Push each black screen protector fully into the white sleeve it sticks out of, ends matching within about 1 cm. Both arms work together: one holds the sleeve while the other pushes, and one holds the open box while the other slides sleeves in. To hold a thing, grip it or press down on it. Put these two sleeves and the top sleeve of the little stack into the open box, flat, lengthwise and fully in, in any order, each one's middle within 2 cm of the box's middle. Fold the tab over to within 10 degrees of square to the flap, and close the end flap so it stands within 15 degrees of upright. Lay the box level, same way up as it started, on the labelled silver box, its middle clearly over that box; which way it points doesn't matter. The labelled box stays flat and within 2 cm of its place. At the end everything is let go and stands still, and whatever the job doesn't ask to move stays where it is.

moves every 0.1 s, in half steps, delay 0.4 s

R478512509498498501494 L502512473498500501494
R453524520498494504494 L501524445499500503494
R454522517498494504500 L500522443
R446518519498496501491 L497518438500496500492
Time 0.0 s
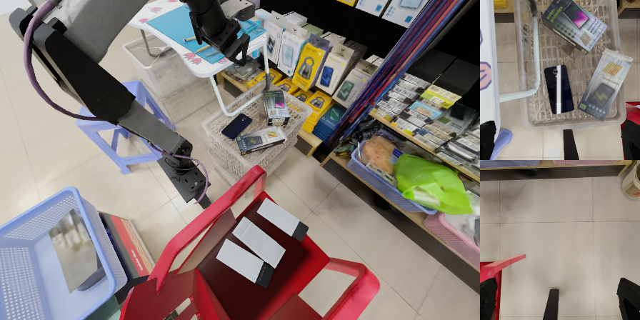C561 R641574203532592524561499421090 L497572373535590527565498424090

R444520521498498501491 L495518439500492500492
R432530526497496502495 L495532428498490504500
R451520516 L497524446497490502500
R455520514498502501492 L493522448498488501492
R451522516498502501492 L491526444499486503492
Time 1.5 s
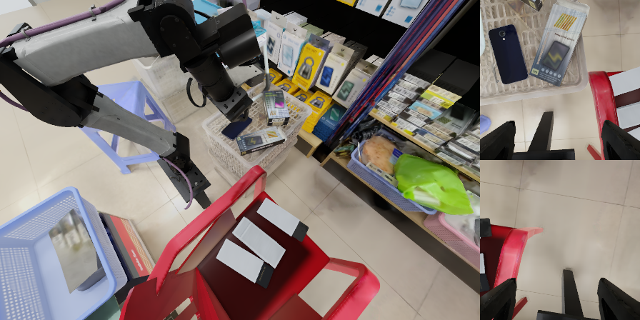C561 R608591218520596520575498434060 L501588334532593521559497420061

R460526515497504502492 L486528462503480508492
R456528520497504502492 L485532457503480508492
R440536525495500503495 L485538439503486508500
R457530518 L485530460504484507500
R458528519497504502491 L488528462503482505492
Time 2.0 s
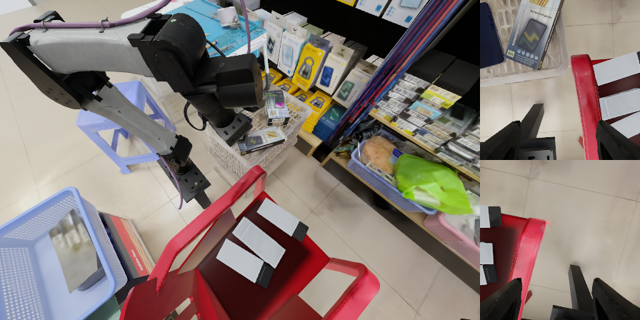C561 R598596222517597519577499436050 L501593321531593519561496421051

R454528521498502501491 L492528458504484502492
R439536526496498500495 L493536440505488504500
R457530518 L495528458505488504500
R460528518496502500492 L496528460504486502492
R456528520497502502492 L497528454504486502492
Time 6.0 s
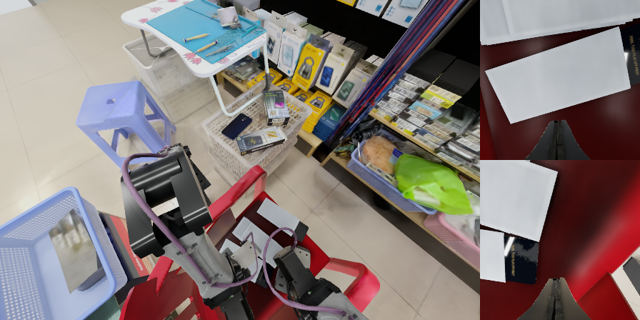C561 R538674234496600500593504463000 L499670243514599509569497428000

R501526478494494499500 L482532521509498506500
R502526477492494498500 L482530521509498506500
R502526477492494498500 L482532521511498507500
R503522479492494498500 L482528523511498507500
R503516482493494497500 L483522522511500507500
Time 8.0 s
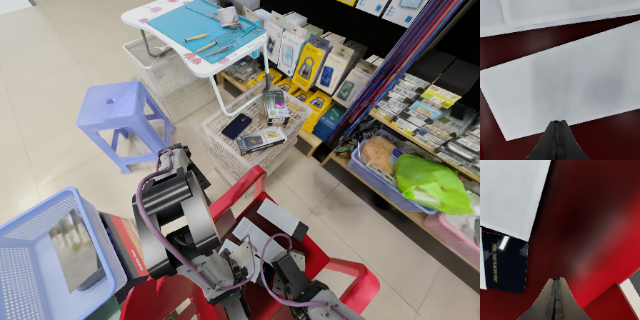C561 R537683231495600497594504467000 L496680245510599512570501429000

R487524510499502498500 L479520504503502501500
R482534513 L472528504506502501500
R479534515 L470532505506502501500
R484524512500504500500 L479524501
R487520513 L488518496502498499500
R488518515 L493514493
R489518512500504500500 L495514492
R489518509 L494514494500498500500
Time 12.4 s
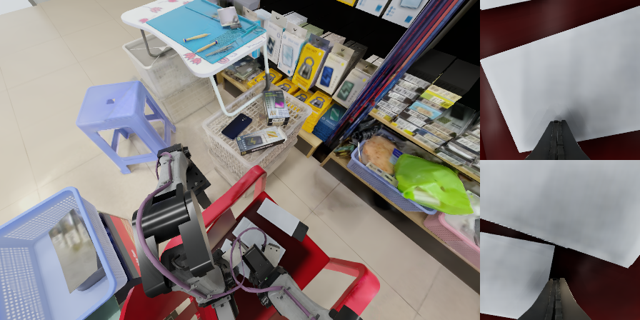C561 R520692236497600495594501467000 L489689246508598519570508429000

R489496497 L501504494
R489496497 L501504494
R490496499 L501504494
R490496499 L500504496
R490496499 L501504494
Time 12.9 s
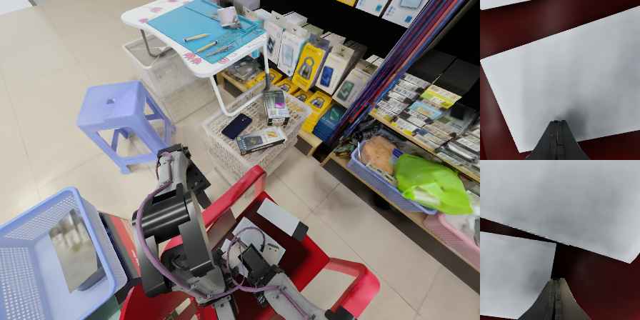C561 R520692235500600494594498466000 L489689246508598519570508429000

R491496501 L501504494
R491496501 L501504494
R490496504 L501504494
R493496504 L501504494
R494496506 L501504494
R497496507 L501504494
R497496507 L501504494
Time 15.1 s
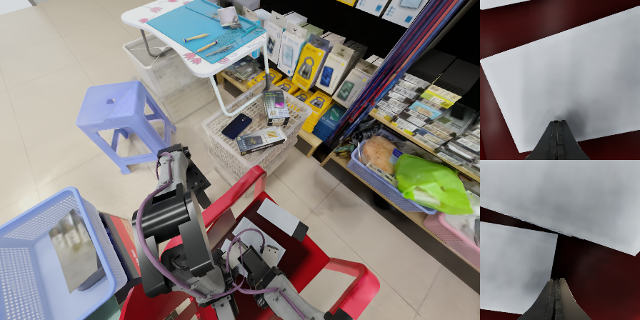C561 R519692233498600493594500466000 L489688246508598519570508429000

R592496523490486492500 L582458545491496494500
R590496519490484492500 L586460547490498492500
R586498517489480493500 L585462546489500490500
R584498521489480493500 L588464542488502489500
R578500520490480495500 L584464540487504487500
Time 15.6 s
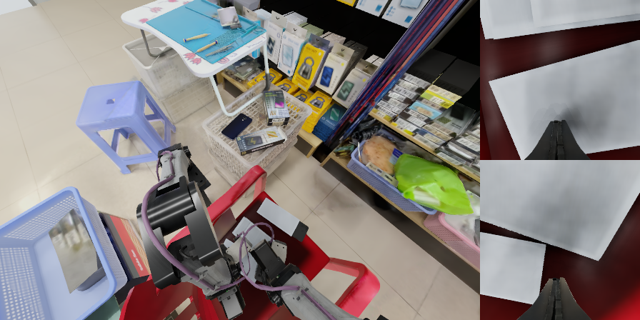C561 R525685239493600496594505466000 L493687251507598518572507431000

R582504517489480493500 L583466542489502486500
R586512510484478493500 L584466544488502484500
R580518504483480492500 L578468538489502486500
R583524500481480493500 L579468543488502484500
R585526496480480494500 L578470546488502484500
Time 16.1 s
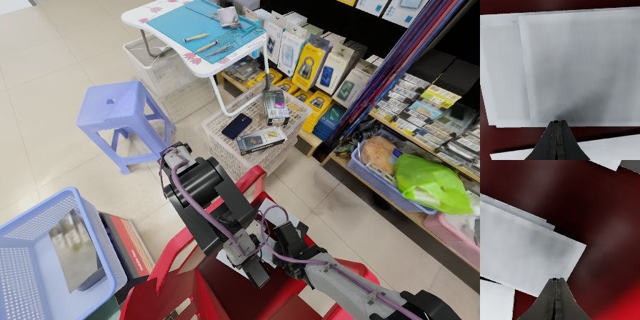C561 R539684251492600497596507471000 L507686263508599513577503436000

R576524493478480495500 L570468541488502484500
R573524492478482495500 L566470537488502484500
R563524484478482495500 L557472531490502485500
R554524478479484497500 L550472528492502486500
R546524469479484497500 L544472522493502488500
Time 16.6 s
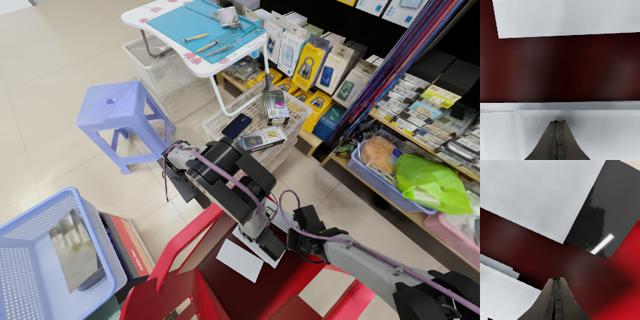C561 R552684262492600498597507478000 L519687274512599508579495439000

R540522466479488497500 L539472518493502488500
R529520460479490497500 L530472510495504492500
R525522461479492497500 L525474510495504492500
R522522460479492497500 L521474511496504493500
R525524461480494498500 L521476515496502493500
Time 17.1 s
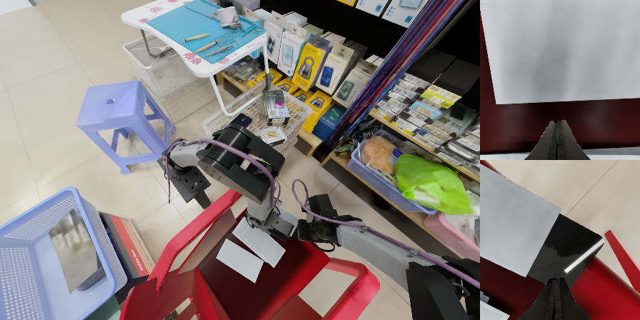C561 R561685269493600496599507485000 L526687281516599504581489442000

R527524460480496498500 L521476518496502493500
R525524461480496498500 L522478517496502493500
R523524462482496497500 L520478516496502493500
R518522458482496497500 L517476508497502492500
R515520455482496497500 L515476505499502494500
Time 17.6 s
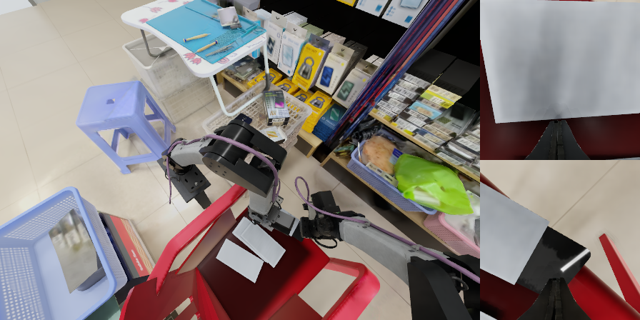C561 R564686271493600495599507488000 L528687284518598502581486443000

R514520454482496497500 L513476501499504494500
R512518455482496497500 L514476500500504496500
R512520455482498497500 L513476501500504496500
R512520455482498497500 L513476501
R512516459482498497500 L511476503
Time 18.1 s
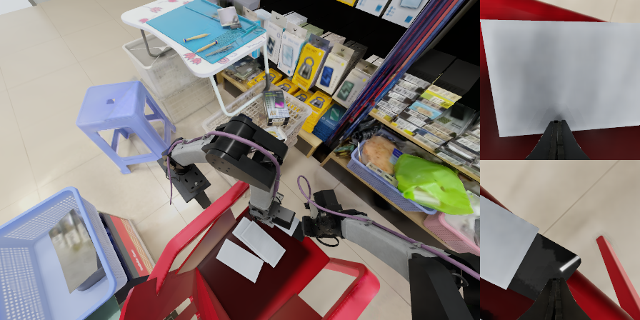C561 R566686272493600495599507489000 L529688286519598501581485443000

R510510470487500499500 L510478501
R506502482494500499500 L504486502
R501498494 L497498502
L493504504
L495504503
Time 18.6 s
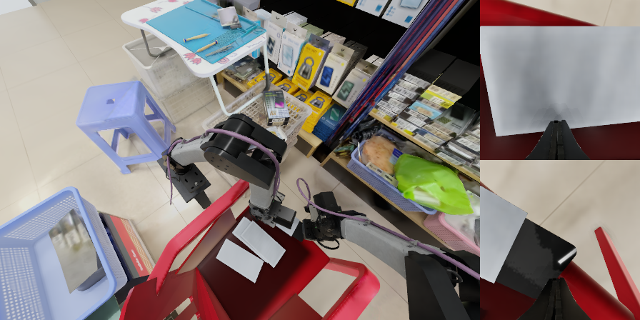C561 R567689268494599489599505490000 L531686286521598500580483442000

hold
R499498503
R500496507
R501496509
R501494509
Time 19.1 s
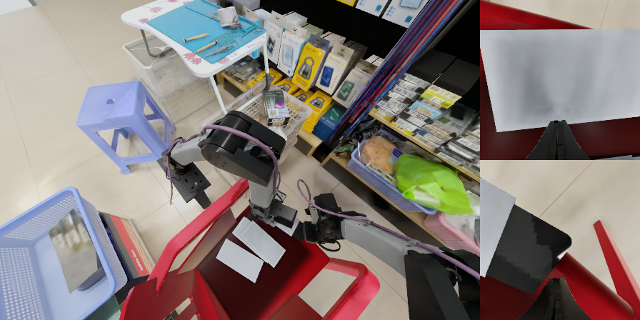C561 R567689265494599486599505489000 L531684286521598500580483442000

R500494507
R499496506
R499496506
R504500500498502501500 L501508502
R508504495 L501514506
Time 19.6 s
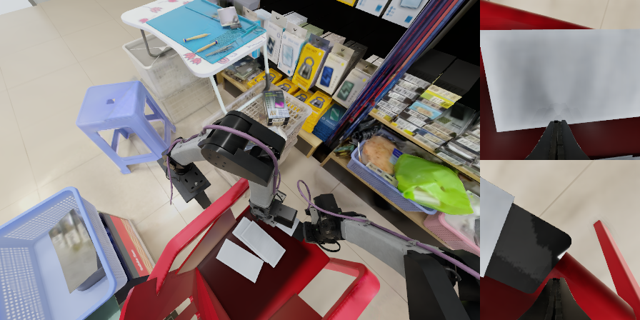C561 R567689265494599486599505489000 L531684286521598500580483442000

R510508489496502500500 L501518506501500502500
R513512487494502499500 L503522508502500503500
R512512485494502499500 L501522506
R507518484493500500500 L506520501
R505524485493500500500 L506520499501500502500
R504526483493500500500 L506520499
R504526483493500500500 L506516499
R505526485493500500500 L503510498
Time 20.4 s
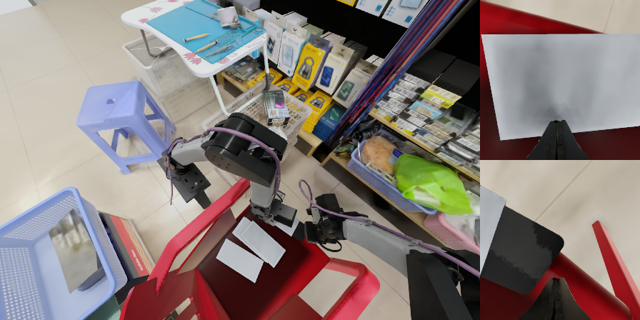C561 R569689266494599487599505488000 L530686287520598501580484442000

R503524486493500500500 L504508500
R504522488493500500500 L504508500
R504520488494500499500 L504508500
R503520489494500499500 L502506499
R504518488 L502506499
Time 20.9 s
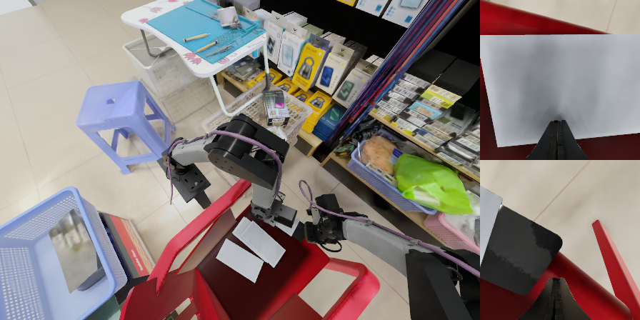C561 R569690265494599486599505488000 L531688287519598501580485442000

R503510493 L500506500
R502506496 L500504500
R501506497 L500504500
R501506497 L500504500
R501506497 L500504500
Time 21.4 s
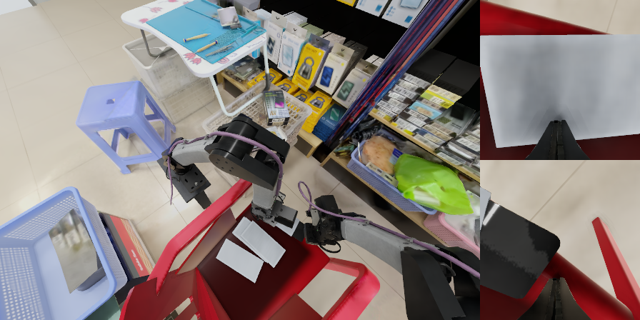C561 R569692264494599484599504488000 L531688287518598501580486442000

R501506497
R501506497
R501506497 L500504500
R501506497
R501506497
R501506497
R497500499 L500504500
R494494501
R485494510
R476494515 L500504500
R471494521 L500504500
R464494525
R457494529506500501500
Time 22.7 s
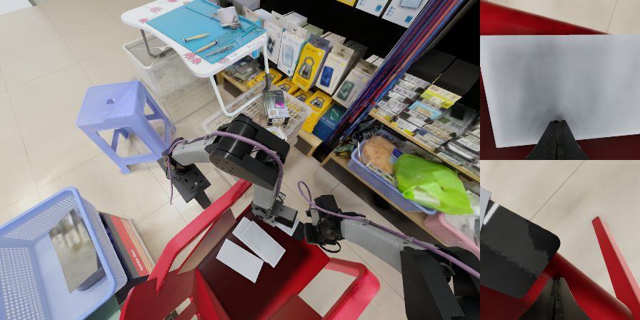C561 R569692264494598483599504488000 L531688287518598501580486442000

R454494531508500502500
R453494530508500505500 L500504500
R456496528508502505500
R458494526506502506500 L500504500
R465494519506502506500 L500504500
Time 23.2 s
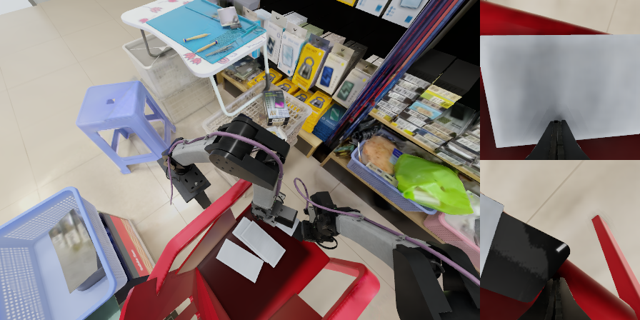C561 R567692266496598481599502488000 L531688287518598501580486442000

R462494519506500506500 L500504500
R461496517506500506500 L500504500
R457496522506500506500
R458496519506500506500 L500504500
R463496516504500507500 L500504500
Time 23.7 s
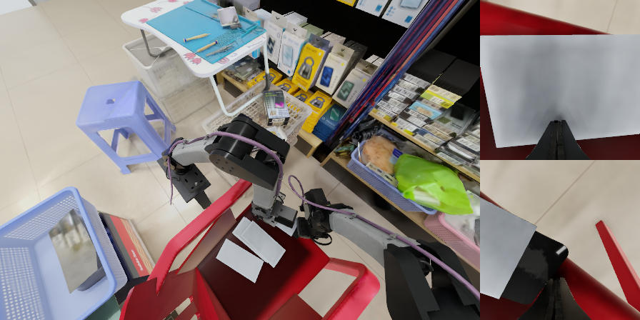C561 R564692269497598482599501488000 L531688287518598501580486442000

R468496513504500507500
R471496511505500508500 L500504500
R470496509505500508500 L500504500
R470496509505500508500
R470496509505500508500 L500504500
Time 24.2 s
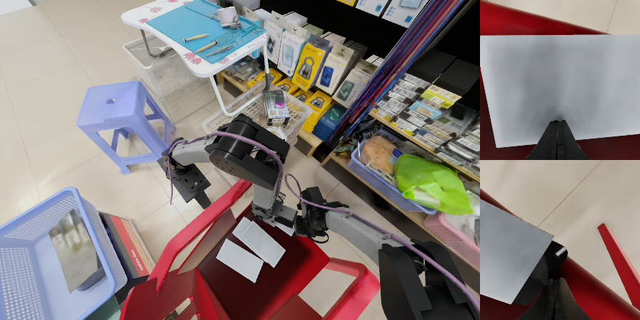C561 R562692270498598483599500488000 L531688287518598501580486442000

R470496509505500508500 L500504500
R473496510505498508500 L500504500
R473496510505498508500 L500504500
R473496510505498508500 L500504500
R473496510505498508500 L500504500
R473496510505498508500 L500504500
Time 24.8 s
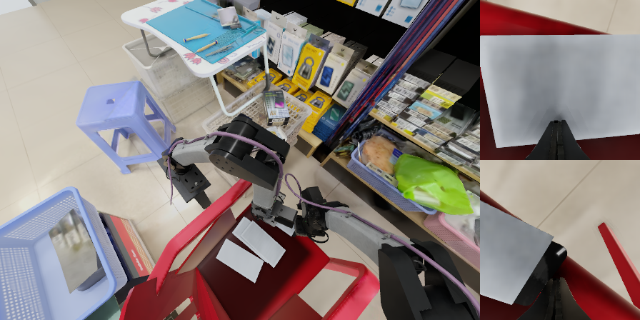C561 R562692270498598482599500487000 L531688287518598501580486442000

R473496510505498508500 L500504500
R468496506505498508500 L500504500
R464496503505498508500 L500504500498500497500
R461496501505498508500
R458494498504496507500 L500504500497500495500
R465494496503498508500
R472496494501498506500
R479496492500498507500
R483496492499498506500
R483494492499498506500
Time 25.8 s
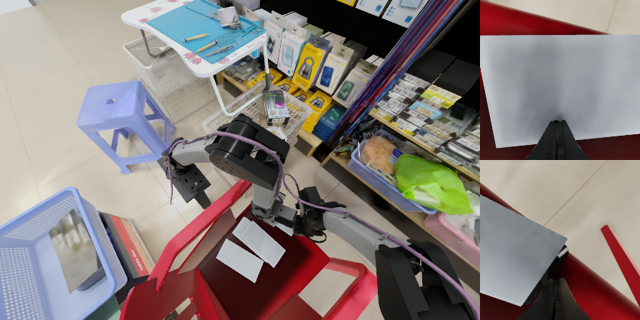C561 R560692271497599484599501487000 L531688287519598501580485442000

R483494492499498506500
R483494492499498506500
R481494493499498506500
R481494493499498506500
R483496492
R483496492499498506500
R483494492499498506500
R483496492
R501492490499498506500 L500498500
R520488487499498506500 L500492500
R526468481 L501460502
R531448481 L502428503
R528450480 L505402504498500497514
R520450490 L508384502498502497505
R511450507 L506380501
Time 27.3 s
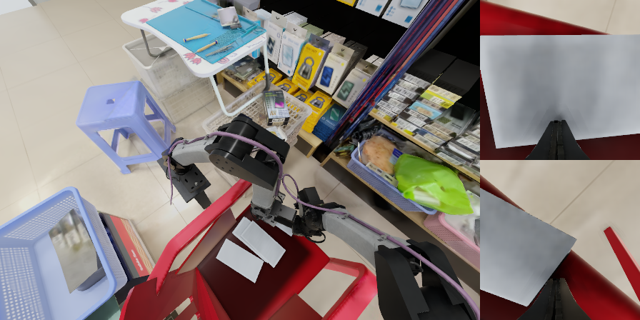C561 R559692271495599486599503488000 L531688287519598501580485442000

R508450509 L492418505
R506450510504492500514 L482424509503504505509
R503452512506486499510 L482420509504504507509
R501456516506482499507 L487400506505504504506
R501462513506486499500 L497412502
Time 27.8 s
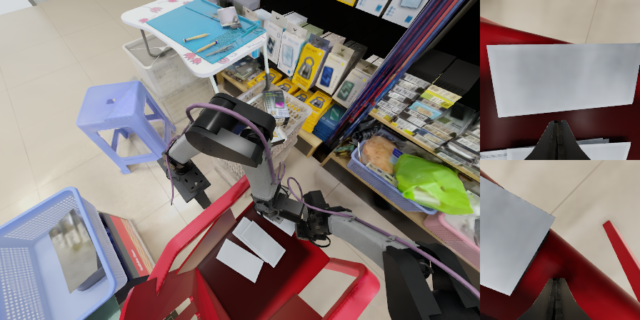C561 R561692268494598484599504488000 L535672287524597499580480443000

R502466515505482497512 L501408502502504496513
R499466517505478497512 L494408506506506499512
R498468520507472496507 L490394506508506497507
R497468521507478496500 L497408502505506497500
R497470521507476496513 L496406505506506494514
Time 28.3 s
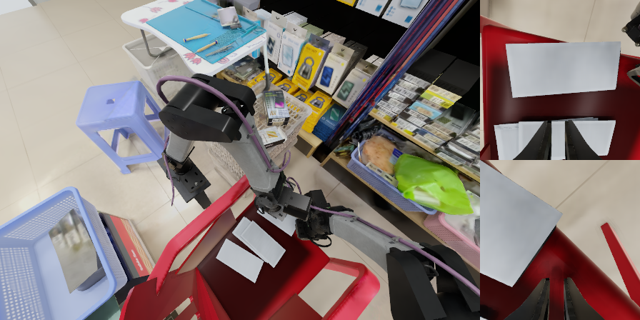C561 R561690268494599484600505494012 L534660287522597500579482442012

R496472519507474496513 L491408513507508496513
R497474521507472496507 L486396516510508496507
R497476518506478494500 L492410510506508494500
R496478517506476494513 L491414527510510489515
R497480514506474494513 L481424549513514487514
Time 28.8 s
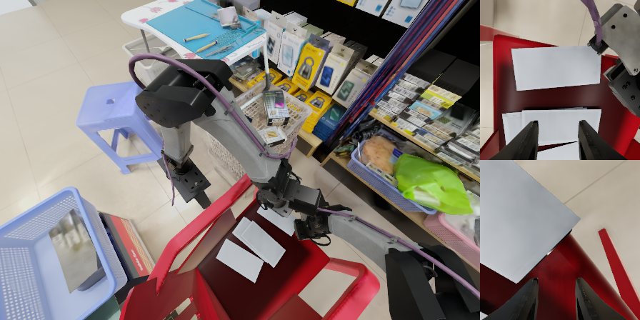C561 R560689269496599485600505507030 L534646288524597502578482440031

R497482514506470494507 L476420564517518485507
R496484517506470494513 L474434582519520481510
R496484519506468494513 L473454590521522480510
R494486518506468494507 L472472595522524482505
R498490508503476493500 L485478563515520483500
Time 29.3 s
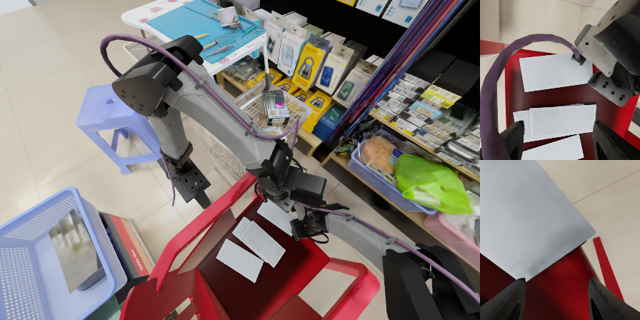C561 R559689271498599487598505521046 L534633292529596505574481435048

R500494504500476493514 L495476560515520479508
R499496506500474493514 L499478562515524474508
R498496508500472493507 L492482581516524473505
R499496503500478493500 L499478559513520475500
R500498500500476493512 L506474551512524474508
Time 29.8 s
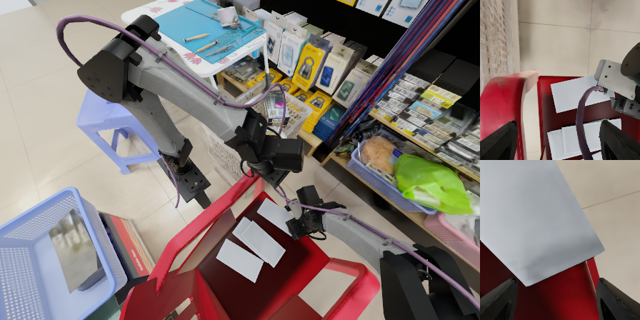C561 R557688273500600490593503536061 L529627309536593512566483427060

R500500500500474493512 L507476552511528472508
R499500503500472493507 L497480570513528471500
R501500502501478494500 L502476548510524475500
R502500503501476494506 L509474541513528471508
R502500503501474494505 L511474545514532470508
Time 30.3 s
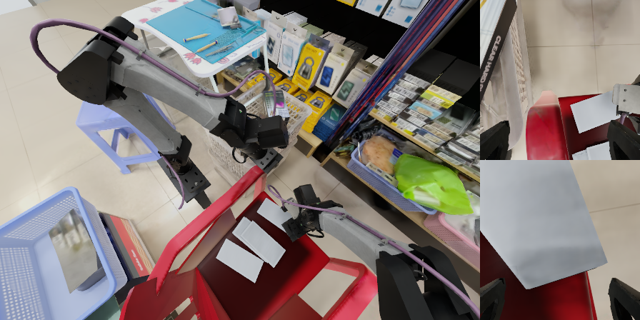C561 R555687275503600493588501548080 L526627323545588516558484420071

R500500504503472493500 L504478566515532467500
R500500504502478496500 L507472545514528473500
R500502504502474496500 L515472540516532469507
R505504504502472496500 L518476540517536466507
R504506502504472495500 L511482552517532466500
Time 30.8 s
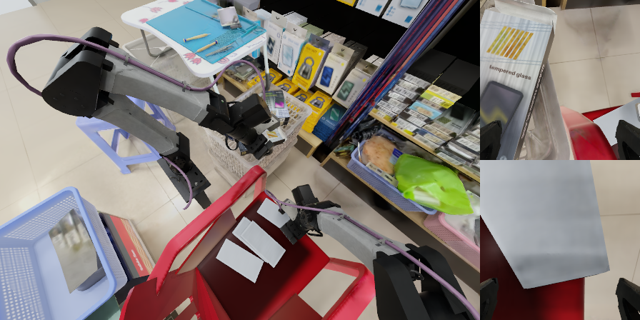C561 R555688275505600494580500560088 L522628338554582517550485415081

R506506501504470495500 L517494539516532469500
R506506499502470496500 L528498515516534469500
R506506494501474494500 L532494501513528471500
R506504494500482496500 L531490500513524471500
R506504494500490496500 L532482501514518473500
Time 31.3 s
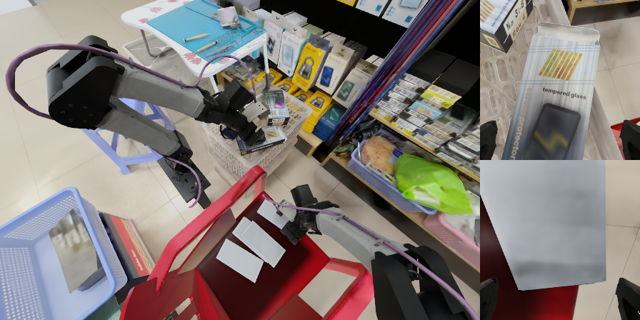C561 R554688277506600497570498571088 L518630352563576518543486411088

R506502494500494496500 L527486502511516476500
R505502492498496497500 L522480498510512478500
R506502491 L521480499508512479500
R505500492 L520482497509510480500
R503500493 L518488498507510481500
